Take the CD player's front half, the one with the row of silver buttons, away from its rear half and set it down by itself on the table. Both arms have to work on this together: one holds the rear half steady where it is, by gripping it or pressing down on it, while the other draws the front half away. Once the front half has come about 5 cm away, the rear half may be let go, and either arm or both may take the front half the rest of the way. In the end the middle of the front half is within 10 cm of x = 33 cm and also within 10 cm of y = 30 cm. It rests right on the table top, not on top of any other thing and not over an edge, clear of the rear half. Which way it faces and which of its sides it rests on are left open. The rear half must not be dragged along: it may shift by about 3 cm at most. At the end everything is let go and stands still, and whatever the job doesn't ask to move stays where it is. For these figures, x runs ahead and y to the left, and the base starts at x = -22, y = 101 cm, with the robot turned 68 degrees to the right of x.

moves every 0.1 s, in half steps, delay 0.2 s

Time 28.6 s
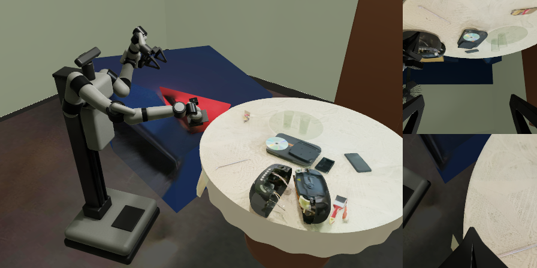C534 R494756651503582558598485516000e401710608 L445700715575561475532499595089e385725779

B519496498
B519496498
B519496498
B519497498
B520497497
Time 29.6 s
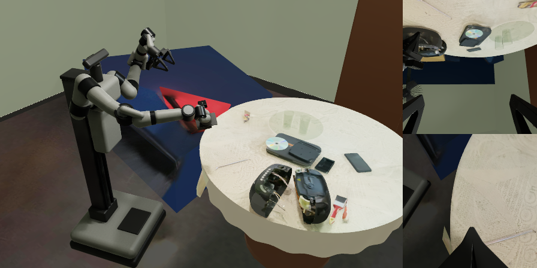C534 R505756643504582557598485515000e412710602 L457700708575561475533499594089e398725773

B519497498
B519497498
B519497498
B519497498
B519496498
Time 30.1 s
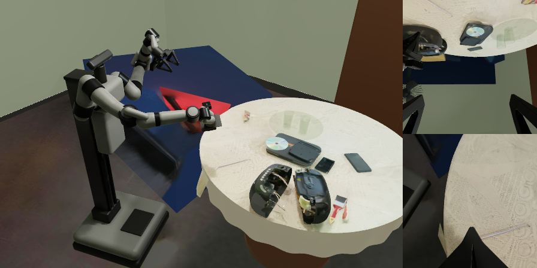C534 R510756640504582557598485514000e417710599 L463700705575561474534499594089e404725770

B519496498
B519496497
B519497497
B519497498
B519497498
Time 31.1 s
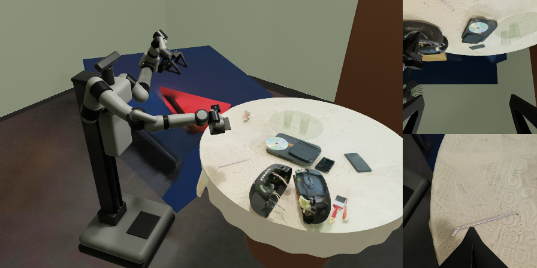C534 R520756633505582557598485513000e427710593 L474700698574561473535499594089e416725764

B519497497
B519497497
B519497498
B519497498
B519497498
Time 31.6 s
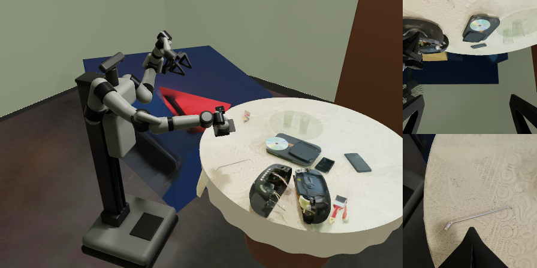C534 R526756629505582557598485512000e432710590 L480700695574561473535499594089e422725761

B519497498
B519496498
B519496498
B519497498
B519497498
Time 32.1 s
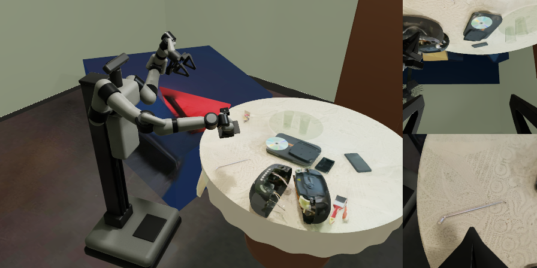C534 R531756625505582557598485512000e437710587 L486700691574561472536499593089e428725758

B519497498
B519497498
B519497497
B519497497
B519497498
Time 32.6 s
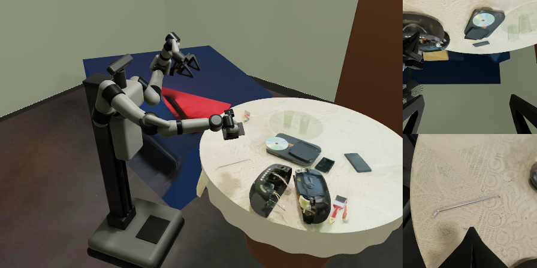C534 R536756622506582557598485511000e442710583 L491700688574561472536499593089e434725755

B519497498
B520497498
B520497498
B520497498
B519496498
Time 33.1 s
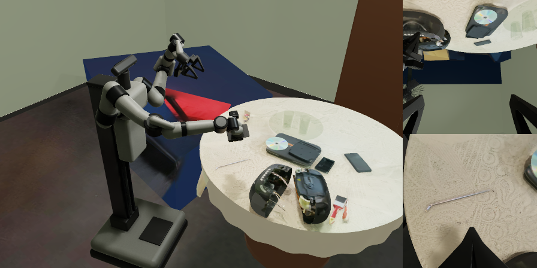C534 R542756618506582557598485511000e447710580 L497700684574561472537499593089e440725752

B519496497
B519497497
B519497498
B519497498
B519497498
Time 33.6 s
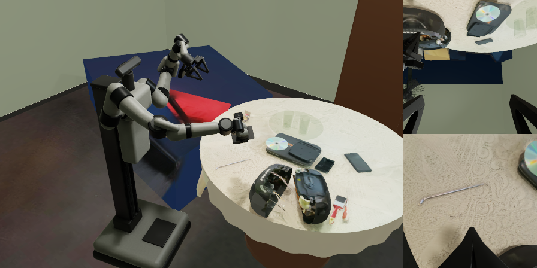C534 R547756614506582557598485510000e452710577 L503700681574561471537499593089e447725749

B519497498
B519497498
B519497498
B519497498
B519497498
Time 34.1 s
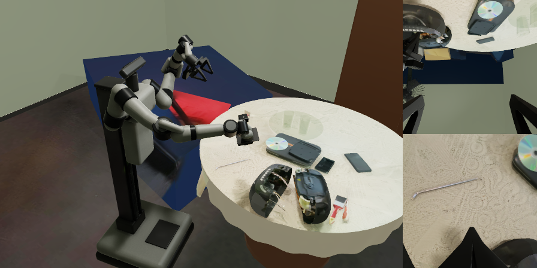C534 R552756610507582557598485510000e457710574 L508700677573561471538499593089e452725745

B520497498
B520497497
B520497498
B519497498
B519497498
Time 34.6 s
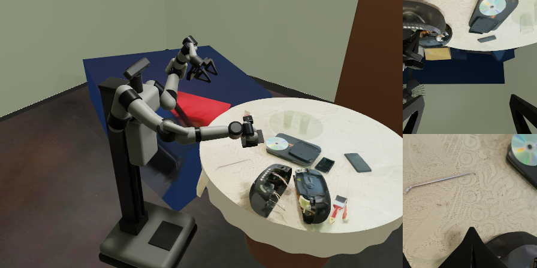C534 R557756606507582557599485509000e462710570 L514700674573561470538499592089e459725742

B519496498
B519496497
B519497497
B519497498
B519497498
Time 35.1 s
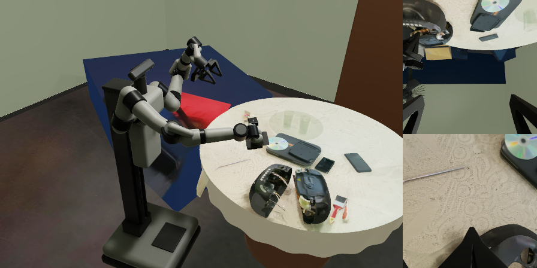C534 R563756602507582557599485508000e467710567 L519700670573561470539499592089e464725739

B519497498
B519497498
B519497498
B519497498
B520497498
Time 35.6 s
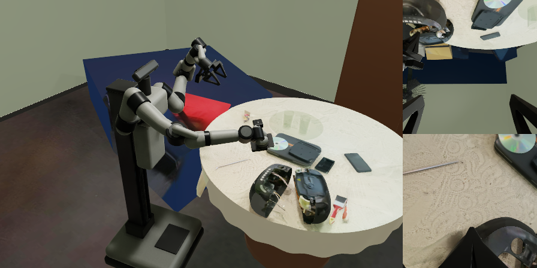C534 R568756598508582557599485508000e472710564 L525700666573561469540499592089e470725735

B520497498
B520497497
B519497497
B519497498
B519497498
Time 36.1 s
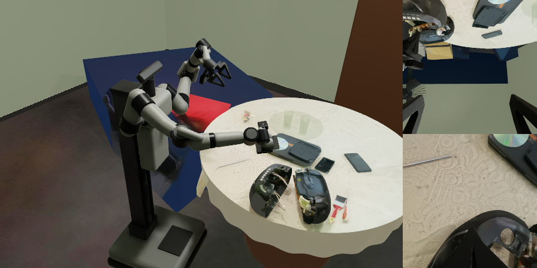C534 R573756594508582557599485507000e477710560 L531700662573561469540499592089e476725732

B519497498
B519497498
B519497498
B519497498
B519497498
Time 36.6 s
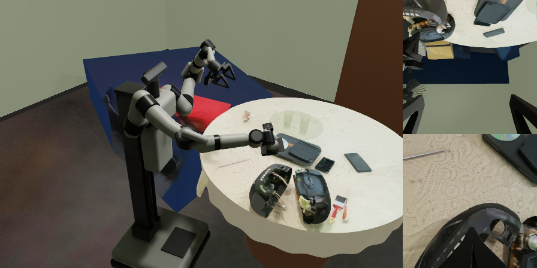C534 R578756591508582557599485507000e482710557 L536700659573561469541499591089e482725729

B519496497
B519496497
B519497498
B520497498
B520497498
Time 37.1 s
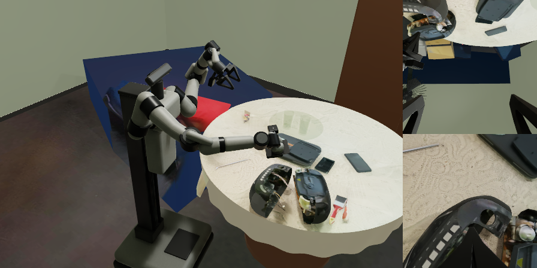C534 R583756586509582557599485506000e487710553 L541700655572561468541499591089e488725725

B520497498
B519497498
B519497498
B519497498
B519497498
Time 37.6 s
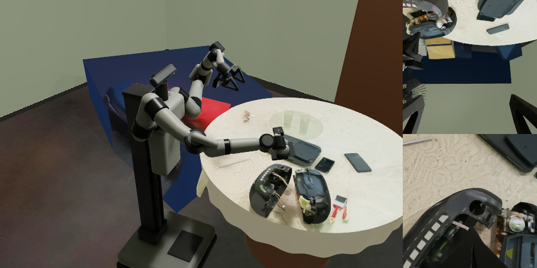C534 R588756582509582557599485506000e492710550 L547700651572561468542499591089e494725722

B519497497
B519497497
B519497498
B519497498
B520497498
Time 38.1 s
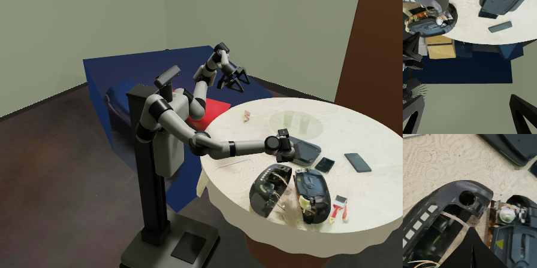C534 R593756578509582557599485505000e497710546 L552700647572561467542499591089e500725718

B520497498
B520497498
B519497498
B519497498
B519497498
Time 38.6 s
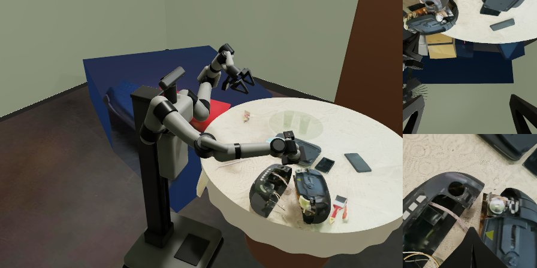C534 R598756574510582557599485504000e502710543 L558700643572561467543499590089e506725715

B519497498
B519497497
B519497497
B519497498
B519497498
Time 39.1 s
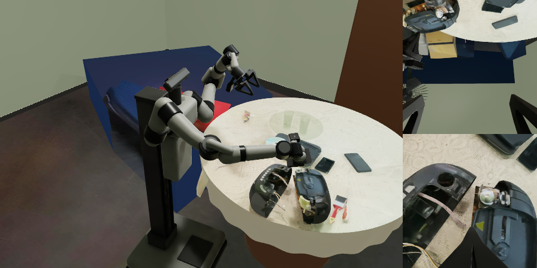C534 R603756570510582557599485504000e506710539 L563700640572561466543499590089e512725711

B520497498
B520497498
B520496498
B519496498
B519497498
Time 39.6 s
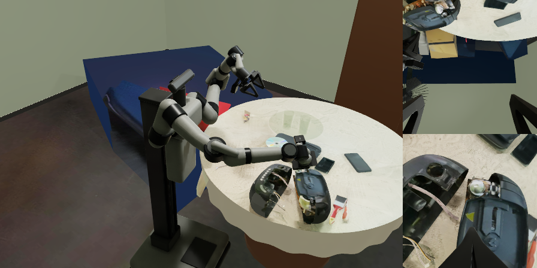C534 R608756566510582557599485503000e511710536 L569700636571561466544499590089e517725708

B519497498
B519497498
B519497498
B519497498
B519497497
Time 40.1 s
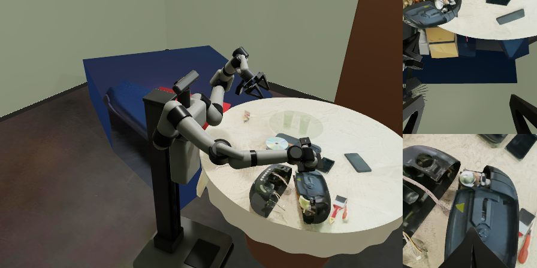C534 R613756562511582557599485503000e516710532 L574700632571561466544499590089e523725704

B515498498
B510498499
B505499500
hold
hold
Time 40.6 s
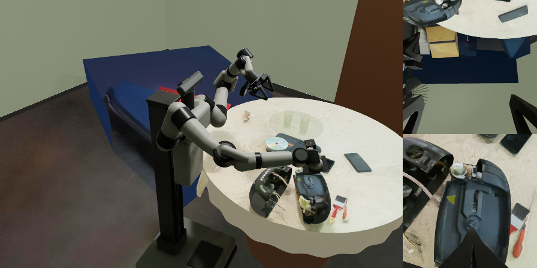C534 R617756558511582557599485502000e520710529 L578700628571561465545499589089e528725701

hold
Le500498500
L505498502498498501500e500498500
L512498505496496504500e502498499
L518500509493492508500e503498501
L521496512489488510500e503500501
L527494513487486511500e504500500
L532496515487486513500e504500500
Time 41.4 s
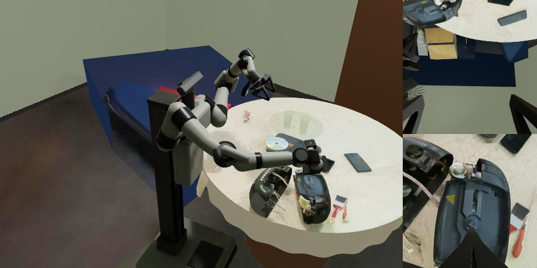C534 R617756558511582557599485502000e520710529 L581701629570563466542503591089e528725701

L536498518483484515500e506502499
L539498521482480518500e507504501
L539498521480480519500e509504500
L541498520479480520500e511504499
L547502523476478523500e511506499
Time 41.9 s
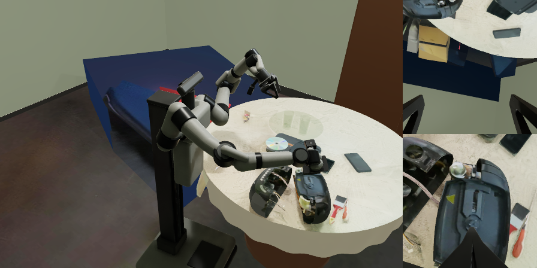C534 R617756558511582557599485502000e520710529 L590702633565569467527520594089e530726701

L546502522476478523500e513506498
L547504519474478524500e513506496
L546506517473476527500e515508495
L547508514471478528500e517508494
L549512509472480529500e521508492
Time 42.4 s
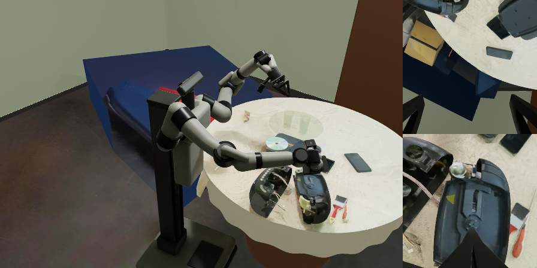C534 R617756558511582557599485502000e520710529 L602705637554576464501542591089e534727700

L547514504471480532500e522506491
L542514495471480532500e523506488
L540518487474482533500e524506486
L538524477475484535500e528506484
L534522470475486535500e529504481
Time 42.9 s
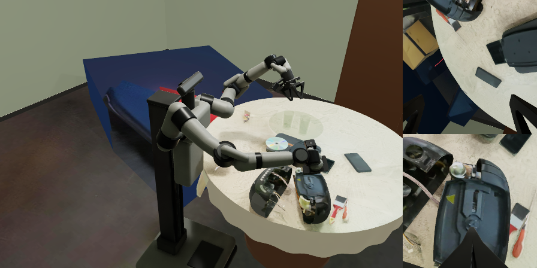C534 R617756558511582557599485502000e520710529 L613712637537581455470556577089e539729697

L529522459478488536500e531502478
L523522448480490537500e532498475
L516522438483492538500e534496474
L509520433487494536500e533494472
L500522424490496534500e534492470
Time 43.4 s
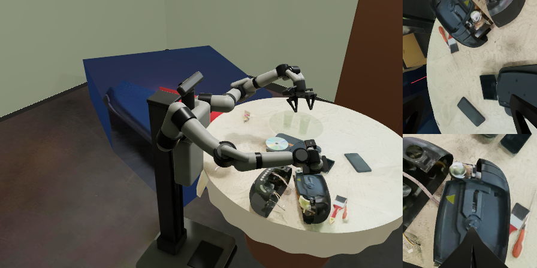C534 R617756558511582557599485502000e520710529 L620722627513582444442552563089e547730692

L493522419493496535500e533490468
L484520414496498533500e533486463
L476520411500500531500e532482462
L469518411504502530500e532478462
L462520414508502530500e530476461
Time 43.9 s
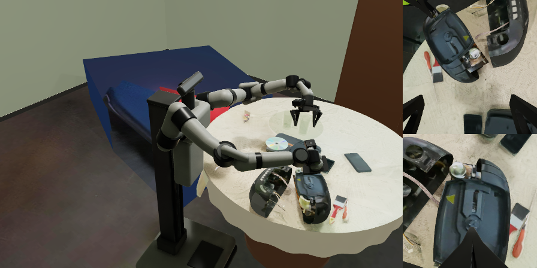C534 R617756558511582557599485502000e520710529 L617732607486580441425531559089e555728685

L454518418512502525500e527474460
L448520423515502521500e525474461
L442522428517504521500e521472461
L439524436520504517500e519470462
L439524445522504513500e516468461
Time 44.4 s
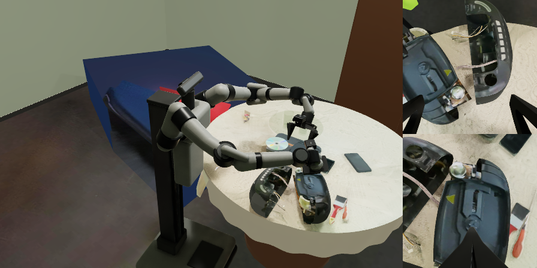C534 R617756558511582557599485502000e520710529 L605741588463580452422502563089e561723675

L442524455523502511500e514466462
L443524461524502508500e511466463
L447526470525500505500e510466466
L449526478524502504500e508468467
L455526487525500501500e505470470
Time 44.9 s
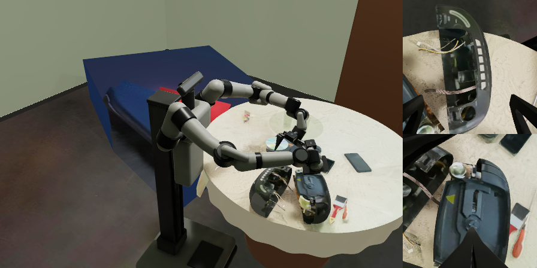C534 R617756558511582557599485502000e520710529 L588751577451582472425477562089e565716667

L459524494524500499500e504470471
L462520496521500498500e503472474
L469520500521500496500e502474477
L475518504519500497500e501476479
L479516504516500496500e500480482
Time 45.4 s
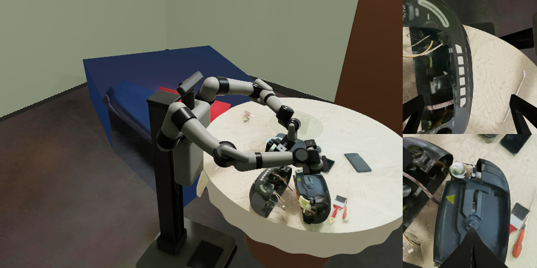C534 R617756558511582557599485502000e520710529 L577759576449585491426462556089e565709660

L485512505513498496500e499482485
L487508504512500496500e499484489
L492506502507500496500e500488491
L496502500e499492494
Le500496496
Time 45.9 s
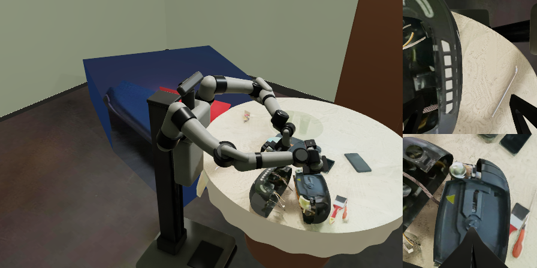C534 R617756558511582557599485502000e520710529 L572763578450587502425456550089e565705657

hold
hold
hold
hold
hold
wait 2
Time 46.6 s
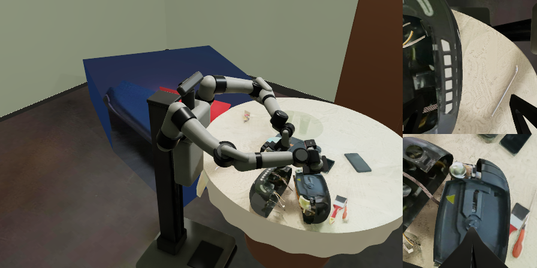C534 R617756558511582557599485502000e520710529 L572764578451587503425456549089e565705656

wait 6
R504516487 L502510499504500504500
R510534475501504502500 L504522498506500508500
R513554469501506502500 L504532500508500512500
R512566470501504502500 L503536501510502515500e503494470
R512556479501504502500 L499532503510502515500e500488469
R505550493 L501524497506502513500
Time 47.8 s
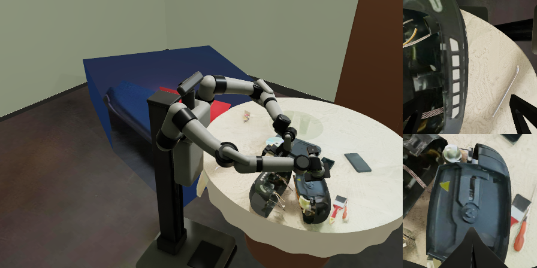C534 R620763553513582556599485499000e522713531 L573769578447584506427450546089e566706653

R504542503 L502522495504500509500
R503538505 L497526499505500511500
R499526503 L493518504505502511500e497488477
R498520505 L489512501503502505500e497482481
R499516503 L496508497
